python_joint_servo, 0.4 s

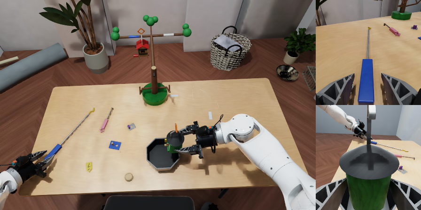R joints -50 -41 33 -79 42 -7 66, 402 -75 148, -5 94 -35, 100 5 0, 56. L joints 97 -26 -68 -56 -60 -21 -45, 403 467 20, 77 -46 -44, -50 -87 2, 39. Camera 5 -15 974, 57 1 -82, 1 -100 -1
right.servo_j([-0.879, -0.713, 0.573, -1.375, 0.726, -0.129, 1.149])
right.gripper.move(0.056)
left.servo_j([1.698, -0.454, -1.194, -0.974, -1.039, -0.372, -0.791])
left.gripper.move(0.039)

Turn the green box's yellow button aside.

right.servo_j([-0.872, -0.729, 0.569, -1.347, 0.721, -0.141, 1.165])
right.gripper.move(0.016)
left.servo_j([1.896, -0.312, -1.274, -1.133, -1.153, -0.398, -0.761])
left.gripper.move(0.034)
